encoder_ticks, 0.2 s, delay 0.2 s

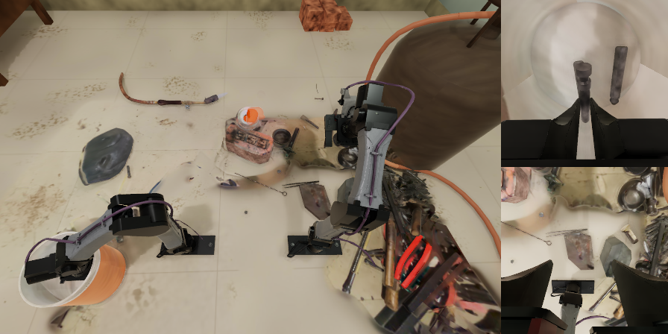R joints -11 85 111 -87 -6 -11, 276 -296 309, 50 0 -87, 2 -100 1, 87. L joints 110 87 57 -38 5 15, -101 538 65, -5 37 -93, 100 8 -2, 14. Camera -193 19 944, 51 -1 -86, 0 -100 2
1919,3012,3310,1063,1984,1924,87,3302,3039,2692,1613,2104,2221,14

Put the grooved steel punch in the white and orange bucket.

1919,3012,3310,1063,1984,1924,87,3312,3035,2699,1610,2116,2207,27
